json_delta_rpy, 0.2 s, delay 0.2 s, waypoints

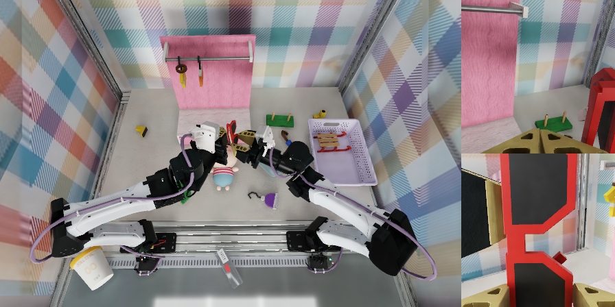R 235 -19 333, 42 90 11, 91 -42 -3, 33. L 245 24 376, 90 -43 -4, -42 -90 13, 0. Camera -161 1 954, 50 0 -87, -1 -100 -1

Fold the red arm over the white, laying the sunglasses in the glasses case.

{"right": {"position": {"x": -0.4, "y": -0.3, "z": 2.1}, "rotation": {"roll": 0.2, "pitch": -0.3, "yaw": -0.1}, "grip": 0.00}, "left": {"position": {"x": -1.4, "y": -4.8, "z": -2.6}, "rotation": {"roll": -2.1, "pitch": 0.5, "yaw": -0.1}}}
